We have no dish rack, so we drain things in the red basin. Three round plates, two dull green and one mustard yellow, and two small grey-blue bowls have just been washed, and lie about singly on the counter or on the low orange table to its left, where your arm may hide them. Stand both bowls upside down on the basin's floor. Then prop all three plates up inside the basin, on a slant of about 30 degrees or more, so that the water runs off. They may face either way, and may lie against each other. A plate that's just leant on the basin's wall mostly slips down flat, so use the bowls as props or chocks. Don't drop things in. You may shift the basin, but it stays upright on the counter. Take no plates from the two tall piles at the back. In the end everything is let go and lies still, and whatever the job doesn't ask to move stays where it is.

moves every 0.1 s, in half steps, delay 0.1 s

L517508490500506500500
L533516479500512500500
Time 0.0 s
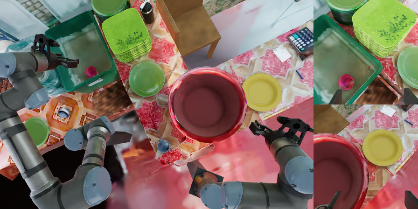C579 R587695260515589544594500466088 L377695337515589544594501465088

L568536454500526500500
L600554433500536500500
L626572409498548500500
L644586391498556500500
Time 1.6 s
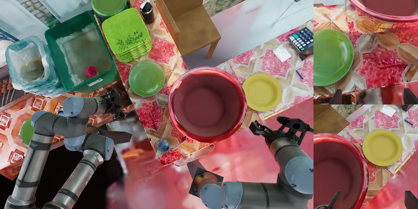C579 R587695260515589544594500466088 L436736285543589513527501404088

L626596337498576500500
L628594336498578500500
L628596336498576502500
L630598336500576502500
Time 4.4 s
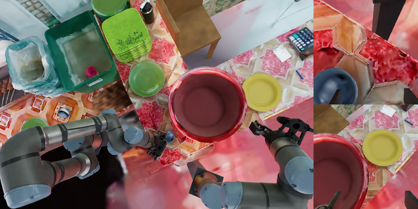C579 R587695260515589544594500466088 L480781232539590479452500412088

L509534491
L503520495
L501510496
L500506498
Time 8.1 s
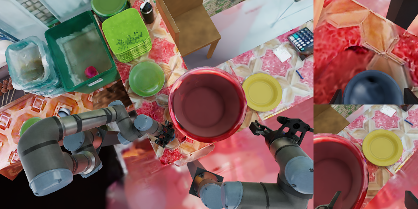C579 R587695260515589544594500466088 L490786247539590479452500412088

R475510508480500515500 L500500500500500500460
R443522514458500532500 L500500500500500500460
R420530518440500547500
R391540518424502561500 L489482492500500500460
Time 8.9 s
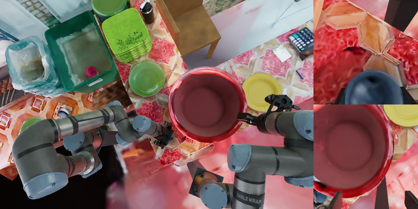C579 R569703263483599503591517462088 L488782246539590479452501412077

R342534510401518583500 L479402479562528455490
R340532515401522583500 L488390490582534440490
R339530519402524581500 L495378495593536430490
R344534524406526574500 L506358501594534424490
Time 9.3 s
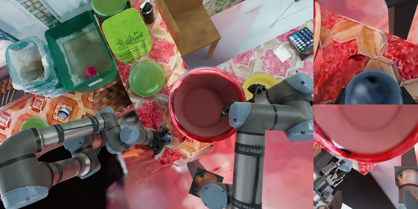C579 R550708263450580466580528447088 L485770243553585495446528421077

R350536527411528569500 L515340504594532422490
R375532528425526555500 L534328511588528421490
R399530529439524543500 L549322515582528422490
R434522521458518528500 L572330526578526426490
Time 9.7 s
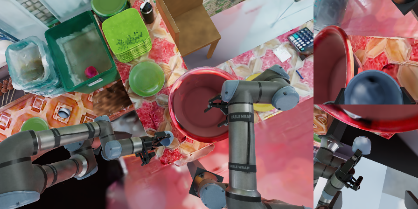C579 R532712266427545449565526429088 L487752244578561514453571448077

R460514514474512516500 L592338535577526428490
R479508507485506508500 L610354547581526430490
R490506503492502503500 L621368557583526430490
R494504501 L612396561589522433490
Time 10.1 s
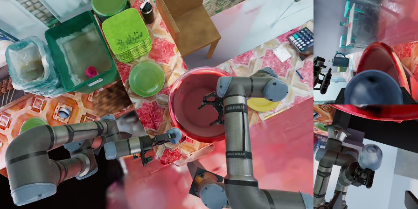C579 R526714268420532449559521422088 L498732247594529519475595480077

L600420563593520432490
L572448552585514443490
L548472542574510453490
L528488526552504468490
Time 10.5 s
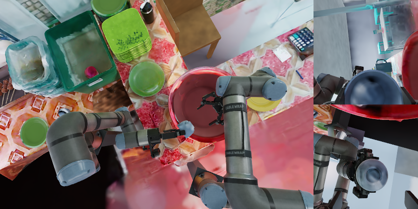C579 R525714268420531448559521422088 L511721255599496515502599517077

L514496516533502479490
L505500509519500489490
L503500504509500495490
hold
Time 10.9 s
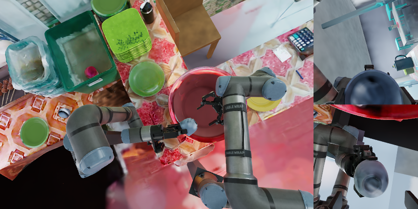C579 R525714268420530448559520422088 L513720257598483512512594533077

hold
hold
hold
hold
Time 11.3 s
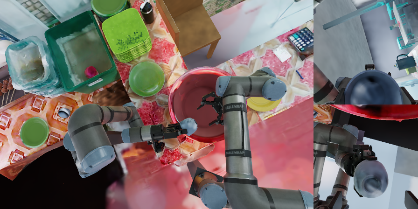C579 R525714268420531448559520422088 L513720257598482511513593535077

hold
R486502490
R471506480
R444516463
R422524449
R417528445
R420528447
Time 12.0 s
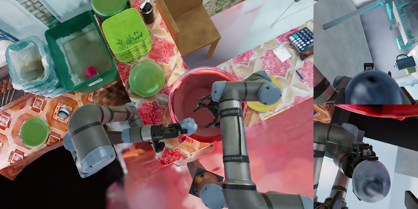C579 R520716264420531448559521422088 L514720257598482511513593534077

R429526454
R438524460
R456518472
R471512482
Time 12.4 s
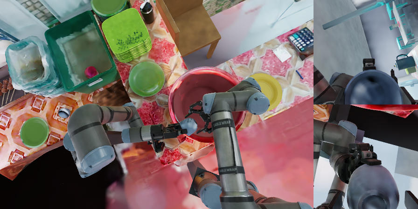C579 R511719259420531448559521422088 L513720257598482512513593534077

R484506490
R491502495
R496500499
R500500500
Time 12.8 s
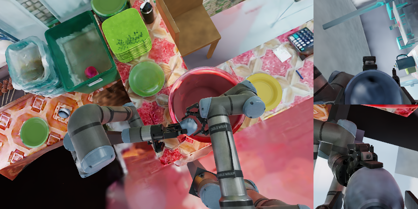C579 R508720257420531448559521422088 L513720257598482512513593534077

hold
hold
hold
hold
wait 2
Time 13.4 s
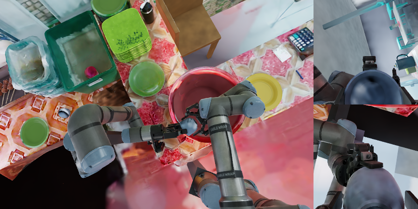C579 R508720257420531448559521422088 L513719257598482512513593534077

hold
hold
R500500500502500500460
R498500500502500500460
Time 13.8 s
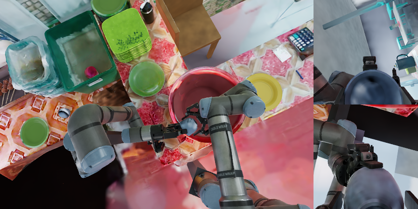C579 R508720257420531448559521422088 L513719257598482512513593534077

R498500500502500500460
hold
R500498498500500500460
R500500498500500500460
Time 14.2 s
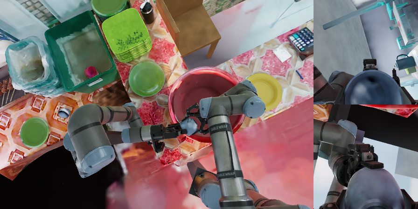C579 R508720257420531449559521422075 L513719257598482511513593535077

R500500498500500500460
hold
L500500502500500500514
R500498498 L500500502500500500510
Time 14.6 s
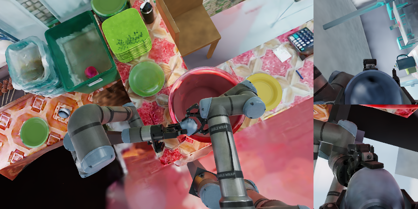C579 R508720257420531449559521422075 L513719257598482511513593535077

L478506499500500500510
L453510497500500500510
R516496510504496497490 L413516502494496501510
R533494522507492493490 L380520505490494501500
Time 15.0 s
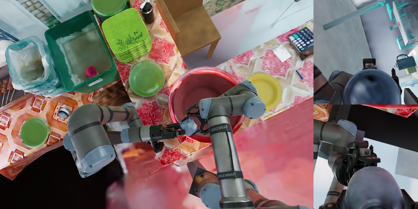C579 R508720257420531449559521422075 L511720257598482511513593535087

R555498547525482476490 L379516542472480504500
R574506566541472462490 L389510574456468504500
R590516594559466445490 L407508612440452505500
R600522619572464435490 L421506641428440506500
